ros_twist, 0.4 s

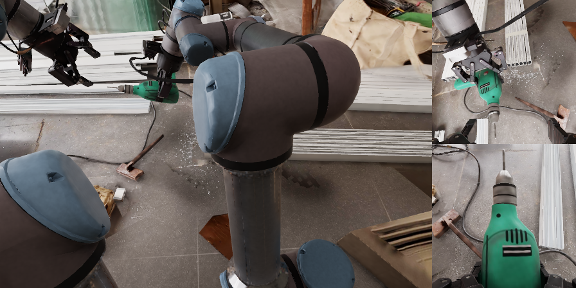R 690 -222 192, 17 37 -91, 91 -40 0, 67. L 686 -61 350, -7 -51 -86, -78 57 -27, 88. Camera 5 0 819, 51 -33 -79, -55 -84 0

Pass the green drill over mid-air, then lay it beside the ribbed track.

right_twist: {linear: {x: 0.000, y: 0.000, z: 0.000}, angular: {x: 0.00, y: 0.00, z: 0.00}}
right_gripper: {position: 0.026}
left_twist: {linear: {x: 0.032, y: -0.124, z: -0.140}, angular: {x: -0.02, y: 0.44, z: 0.22}}
left_gripper: {position: 0.088}
